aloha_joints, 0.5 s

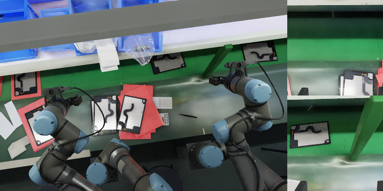R joints -74 -55 -110 -78 83 16, 377 -366 442, 49 0 -87, -2 -100 -1, 87. L joints -46 -53 -110 -85 71 39, 375 361 445, 50 1 -86, 1 -100 -1, 87. Camera 114 41 1422, 22 -3 -97, -14 -99 0
[-0.803, -0.923, -1.912, -1.479, 1.247, 0.688, 0.99, -1.284, -0.954, -1.926, -1.358, 1.456, 0.275, 1.00]

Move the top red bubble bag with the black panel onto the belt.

[-0.780, -0.909, -1.974, -1.482, 1.193, 0.839, 0.99, -1.210, -0.925, -1.965, -1.372, 1.437, 0.330, 1.00]
